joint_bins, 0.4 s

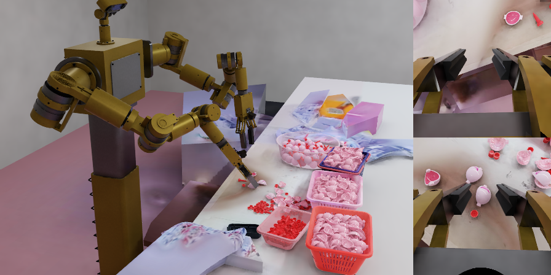R joints -32 93 33 -58 25 68 32, 550 55 25, 50 33 -80, 56 -83 1, 42. L joints 22 76 -40 -90 -57 119 -52, 468 262 104, 14 -4 -99, -34 -94 -1, 45. Camera 977 -1679 862, -32 88 -34, 94 34 0

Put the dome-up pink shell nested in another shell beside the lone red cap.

131 127 129 124 130 134 128 121 128 128 128 128 128 128 128 130
